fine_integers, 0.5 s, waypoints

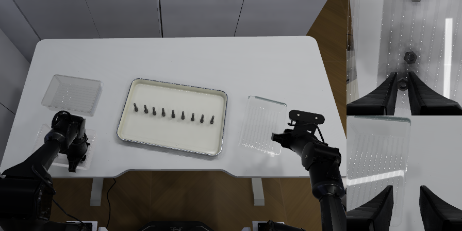R 279 -356 121, 56 -12 -82, -21 -98 0, 29. L 238 324 18, -12 21 -97, 99 -2 -13, 12. Camera -14 -14 869, 44 2 -90, 1 -100 -2
27917,-35553,12098,29247,-3060,9146,2919,23810,32376,1829,-20866,-20194,-911,1246

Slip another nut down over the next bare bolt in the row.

27922,-35560,12118,29240,-3047,9151,2966,23635,32291,4620,-21446,-20738,-2103,0
